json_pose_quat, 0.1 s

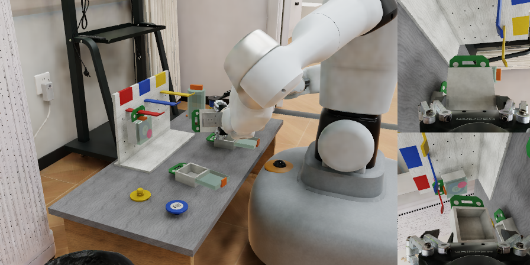R 400 -26 421, 59 78 -21, -34 0 -94, 97. L 408 27 414, 54 -76 -36, 17 -32 93, 76. Camera -23 1165 877, 36 -85 -38, -92 -39 0
{"right": {"position": [0.400, -0.026, 0.421], "rotation": [0.617, -0.698, 0.345, -0.116], "gripper": 0.097}, "left": {"position": [0.408, 0.027, 0.414], "rotation": [0.535, 0.791, 0.234, 0.183], "gripper": 0.076}}

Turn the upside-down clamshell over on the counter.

{"right": {"position": [0.399, -0.026, 0.419], "rotation": [0.616, -0.698, 0.347, -0.114], "gripper": 0.098}, "left": {"position": [0.411, 0.033, 0.414], "rotation": [0.589, 0.746, 0.281, 0.130], "gripper": 0.062}}
